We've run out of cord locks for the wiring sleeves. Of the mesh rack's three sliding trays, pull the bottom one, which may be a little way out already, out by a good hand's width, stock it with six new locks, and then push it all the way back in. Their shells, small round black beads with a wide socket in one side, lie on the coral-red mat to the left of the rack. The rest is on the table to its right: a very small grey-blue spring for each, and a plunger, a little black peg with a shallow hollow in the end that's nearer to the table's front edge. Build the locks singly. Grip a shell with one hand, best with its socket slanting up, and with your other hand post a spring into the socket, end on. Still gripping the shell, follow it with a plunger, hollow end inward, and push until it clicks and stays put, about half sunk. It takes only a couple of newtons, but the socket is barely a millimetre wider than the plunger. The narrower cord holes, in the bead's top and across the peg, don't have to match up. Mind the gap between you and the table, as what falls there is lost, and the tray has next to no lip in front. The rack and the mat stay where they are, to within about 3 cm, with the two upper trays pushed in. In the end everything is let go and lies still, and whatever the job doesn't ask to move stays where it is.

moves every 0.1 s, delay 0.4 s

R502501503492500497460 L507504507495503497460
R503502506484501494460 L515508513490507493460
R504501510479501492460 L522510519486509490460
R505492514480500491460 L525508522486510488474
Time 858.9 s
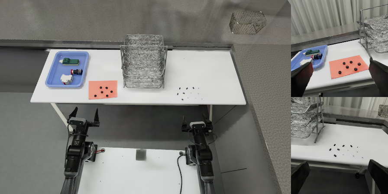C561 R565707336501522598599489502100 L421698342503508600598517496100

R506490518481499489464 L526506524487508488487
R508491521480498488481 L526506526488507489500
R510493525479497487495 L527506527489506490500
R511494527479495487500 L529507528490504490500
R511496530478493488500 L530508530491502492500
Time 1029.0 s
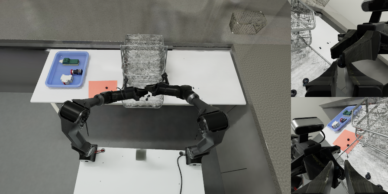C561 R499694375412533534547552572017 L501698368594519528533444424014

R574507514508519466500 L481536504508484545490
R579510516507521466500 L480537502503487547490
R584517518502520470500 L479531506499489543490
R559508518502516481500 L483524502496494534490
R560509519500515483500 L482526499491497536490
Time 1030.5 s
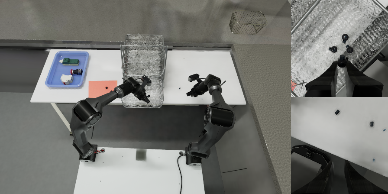C561 R579724379488598515594506535017 L492721371516597519567503426014

R522509511501502492500 L481516491495502509490
R515509511503501493500 L481512490495502509490
R511508512505500494500 L480511490495502509490
R508508512506500494500 L480510490495501509490
R507505512506499494500 L480510490495501509490
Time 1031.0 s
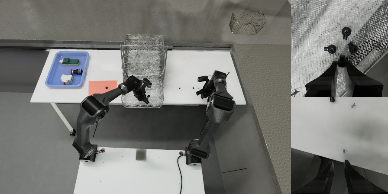C561 R594735380496600497596505527017 L492729371513599511565499424014

R507501512506499494500 L481509490495501509490
R507497513506499494500 L483508490495502508490
R508495512506499494500 L486506493496501507490
R508494512506499494500 L491504496497501504490
R508493512506499495500 L495502497
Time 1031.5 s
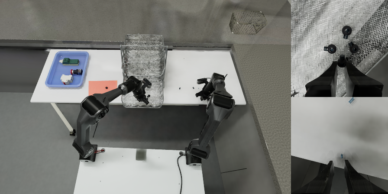C561 R595741380496600497596504526017 L491731370512599509565499424014

R509493512506499495500 L498501498
R509493512506499495500
R507493510505499495500
R505493508504499496500
R503493506503500498500
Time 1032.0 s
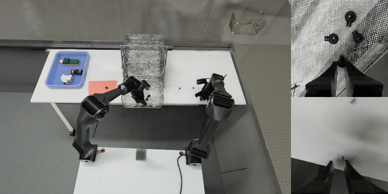C561 R594741380497600497596504526017 L487732369507600506564500423014

R502494505
R501495503
R500498501
hold
hold
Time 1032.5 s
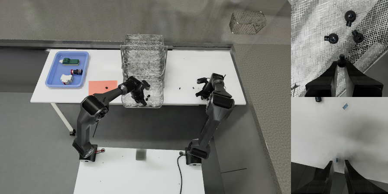C561 R596740382501600500596499527017 L487732369507600506564500423014

hold
L500500500500500500514
L500500500500500500514
L500500500500500500510
hold
hold
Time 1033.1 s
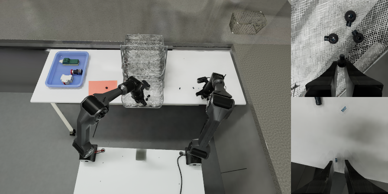C561 R597740383501600501596498527017 L487732369507600506564500423015

hold
L489477501500496500500
L478454501501492500500
L454455508502480499500
L435465516504469498500
L422482520504462498500
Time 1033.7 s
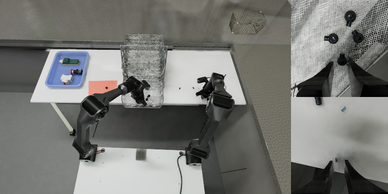C561 R597740383501600501596498527017 L487732369506600506564500423027

L419492521504461498500
L426504529504468496500
L431514537503474494500
L445524541502485493500
L458531541501494492500
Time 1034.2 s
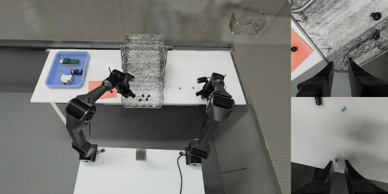C561 R597740383501600501596498527017 L464719373504600508586501449027

L476529532502499494500
L489522525503501495500
L499517517503500497500
L504516512503500497500
L506515510503499498500
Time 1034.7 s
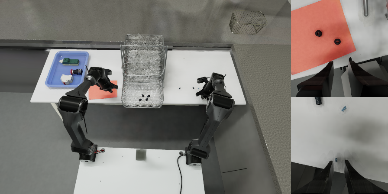C561 R597740382501600501596498527017 L438727386507599510597495476027

L507514507503499498500
L506511505
L505508504
L505504504
L505501504
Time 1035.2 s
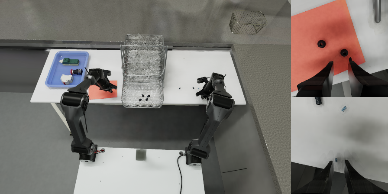C561 R596740382501600501596498527017 L437736391510599511596493474027

L505500503
L505500503
L504500503
L503500502
hold
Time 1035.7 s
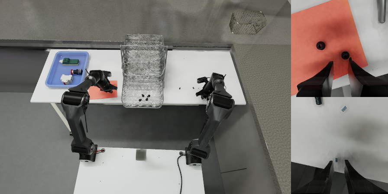C561 R596740382501600501596498527017 L437738391510599511597493475027

hold
hold
hold
R498503501 L502504500
R495507502 L505508500
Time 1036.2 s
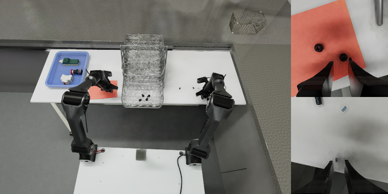C561 R596740382501600501596498527017 L438738391511599512597492475027

R494510502 L505511500
R495511502 L503512499
R496512501 L501511499
R497513500 L500509499
R497511500 L500506499
R498509500 L500503499
R499507500
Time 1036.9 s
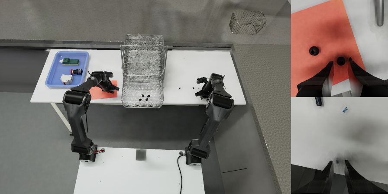C561 R596741383502600502596498526017 L440741392511599513596492475027

R498506500
R498506500
R499504500
R499502500
hold
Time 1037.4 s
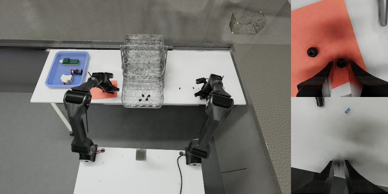C561 R595743383502600502596498527017 L440743392511599513597492475027

hold
L500500499500500500481
R500500500 L500500499500500500481
R500500500500499500483 L504472498503502497492
R500500500500499500483 L508443496507504494495
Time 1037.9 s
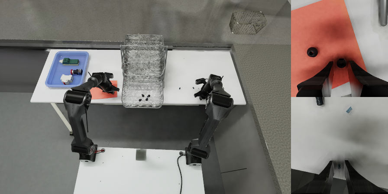C561 R595744383501600501596498527017 L440743392511599513597492475027

R493476500502499501500 L518432493519509488494
R486451499505498502500 L525434490529512484494
R463441498513495506500 L531441490537513487490
R443442498520493509500 L533443492542512491490
R430451496523491511499 L541446493544509498490
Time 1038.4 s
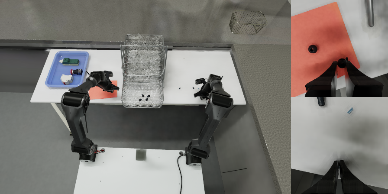C561 R595743383501600501596498527002 L442734390516597517595489472014

R428456497525490512499 L549451491544506502490
R429456499527490512499 L552461492538503497490
R428456501527490512499 L542471497531500494490
R453469504519495509499 L532478501523501491490
R453470504518495510499 L533479502518504482490
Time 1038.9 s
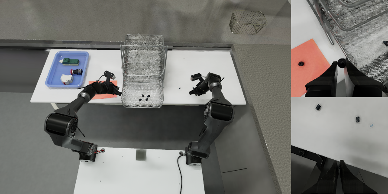C561 R577724381492598520594501535002 L457713382536576555586496449014

R470479505513497507499 L531479502513507482490
R458472505516495510499 L545478497512513474490
R444467504515493515499 L553480493505519468490
R431462503514491521499 L559480489499525462490
R425463502508489527499 L557479486490529462490
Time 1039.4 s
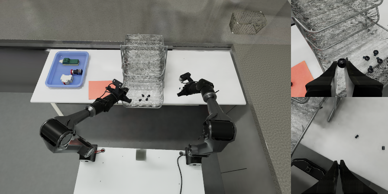C561 R553710379476587543588501547002 L472707377543553573584505447014

R424466501502487531499 L553479485483531464490
R426468501497485534499 L542478489483528471490
R427471501493484535499 L532479491486524478490
R431473500492484535499 L521481495491517485490
R434472499493485535499 L514483498495511489490
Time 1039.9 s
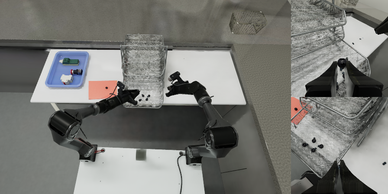C561 R529699377451572549579513560002 L490705371576534556565471430014

R455483495495490525499 L508484501498506491490
R475493492498495516499 L505485503500503492490
R488499490499497510499 L503485504501502493490
R493502490499498508499 L503484505502501493490
R493497494499499508499 L503484505502501493490
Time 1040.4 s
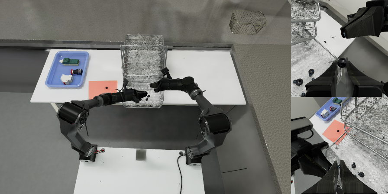C561 R501693377417547530552547572002 L500703367592526529539446425014

R493492497499499508499 L503484505502501493490
R494488499499500507499 L502486504501501494490
R494488499499500507499 L501491503501500496490
R494488499498500507499 L501496502
R494488499498499507499
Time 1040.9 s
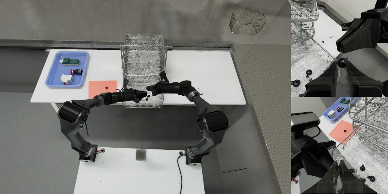C561 R500696374415545528549547573002 L500702367593525527537445425014

R494489498499499506499
R495491498499499505499
R497494499500499503499
R498497500
hold
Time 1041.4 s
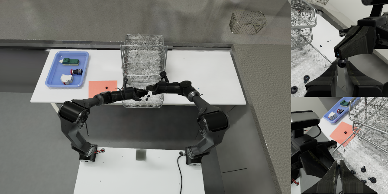C561 R500695374414543529549549572002 L501699368594520528534444425014

hold
hold
hold
hold
R500503498
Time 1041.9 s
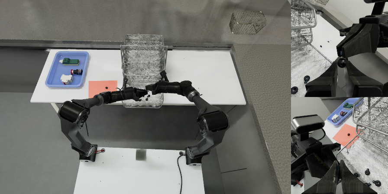C561 R499693374413540528546551572002 L501699368594520528534444424014

R500504497
R501506495
R501508494
R501507495
R501504496
R501503498
R501502498
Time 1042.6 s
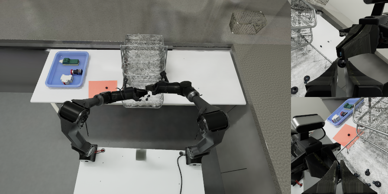C561 R499694374412539528546551573002 L501699368594520528534444424014

R501502498
R501502498
R501502498
hold
hold
hold
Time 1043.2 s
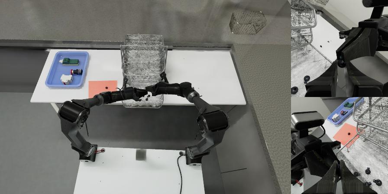C561 R499695373412539528546551573002 L501699368594520528534444424014

hold
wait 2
R500500500500500500515
R500500500500500500515
R499500499500500500510
hold
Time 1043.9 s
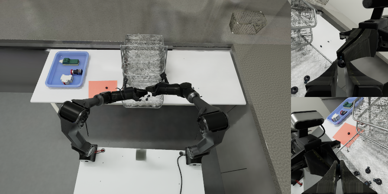C561 R499695373413539528546551572002 L501699368594520528534444424014

hold
hold
R500496502
R500493505
R499487509
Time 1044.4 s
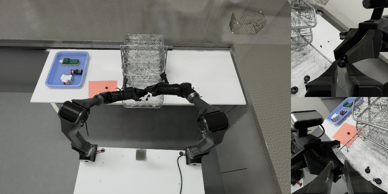C561 R499696373413540529547551572016 L501700368594520528534444424014

R499480513
R523491514502506489500
R547505513504512477500
R566514514507518469500
R575517517509522466500
R580522521507523467500
R584524525506524468500
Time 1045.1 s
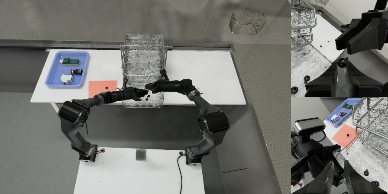C561 R501692375415544530550548572016 L501700368594520528534444424014

R586528533500523472500
R586530539495522475500
R584534545488520480500
R581538548483518484500
R580540548481517485500
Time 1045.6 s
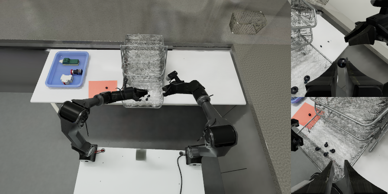C561 R528699376449572546578516561016 L501700368594520528534444424014

R580540547481516485500
R577537545483515484500
R575535542485514483500
R565528535490512484500
R558522529493511485500
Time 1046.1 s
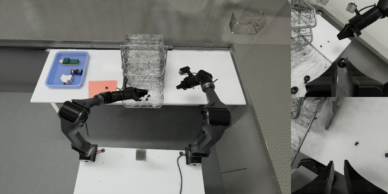C561 R557715390475592532591511540016 L501700368594520528534444424014

R545516523496508487500
R535513519499506489500
R525512513500504491500
R519511511501502493500
R516509510502501493500
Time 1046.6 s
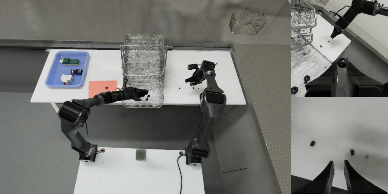C561 R578730402492599510597505524016 L501700368594520528534444424014

R514507509503501494500
R514503510504501494500
R513500511505500493500
R513496511505500493500
R514494512506500493500
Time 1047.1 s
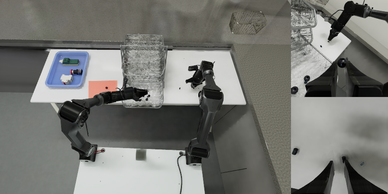C561 R581738404495600503598505521016 L501700368594520528534444424014

R515492512506500493500
R515492511506500493500
R515492510506500493500
R515493510506500493500
R513493509505500495500
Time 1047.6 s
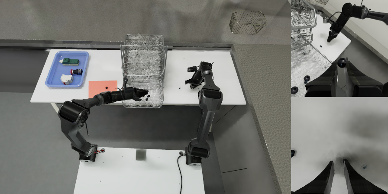C561 R581741404494600501598505520016 L501700368594520528534444424014

R509493507505501496500
R506494504503501498500
R504495502
R502498500
hold
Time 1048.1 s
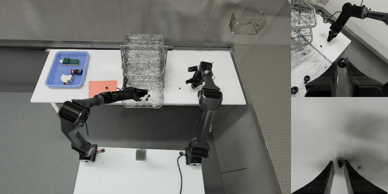C561 R583741405499600503598501521016 L501700368594520528534444424014

hold
hold
hold
hold
hold
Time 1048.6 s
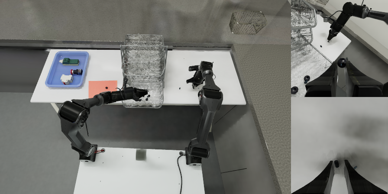C561 R584739406500600505598499520016 L501700368594520528534444424014

R498503500500494500500
R497505500500489500500
R495508500500484500500
R494510500500483500500
R493511500499488500500
R494512500499493500500
R494513499499496501500
R494514498498497501500
R494513498498498501500
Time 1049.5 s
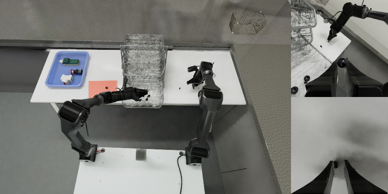C561 R584740406500600506594498534016 L501700368594520528534444424014

R494511498
R494510498
R494509498
R494509498
R495508498
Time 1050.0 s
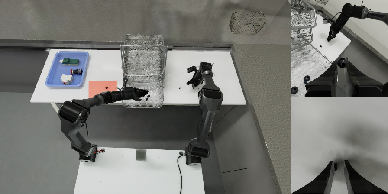C561 R584741407500600507593497537016 L501700368594520528534444424014

R497506499
R498505499
R498505499
R498505499
R498504499
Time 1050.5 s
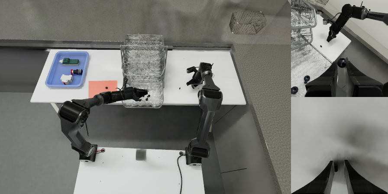C561 R584742407500600507593497538016 L501700368594520528534444424014

R498504499
R499495499
R498486499
R499481499499496500500
R501476500500492500500
R501482502501493500500
R500490502501496500500
R500494502
R500495502
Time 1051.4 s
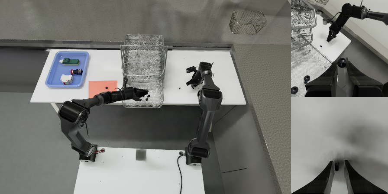C561 R583741406499600505591498541016 L501700368594520528534444424014

R500493502
R501492502
R501491501
R502491501
R502491501
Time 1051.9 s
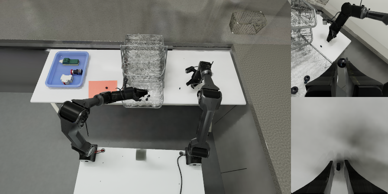C561 R582741406499600504589499545016 L501700368594520528534444424014

R502491502
R501491501
R501491502
R502492502
R501494502
R501496502
R501498501
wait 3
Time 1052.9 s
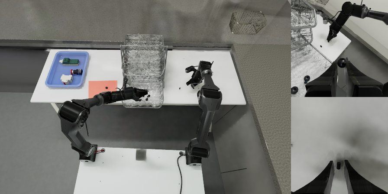C561 R582740407499600505589499545016 L501700368594520528534444424014

hold
R501504499500505500500
R500507498500510500500
R500510498500509500500
R500512498500505500500
R500511498
R500511498
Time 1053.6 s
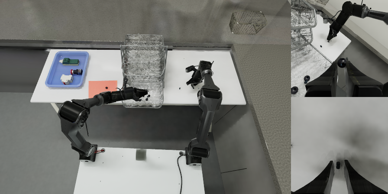C561 R582739407499600505590499543016 L501700368594520528534444424014

R500509499
R500507499
R500506498
R500506498
R500506498
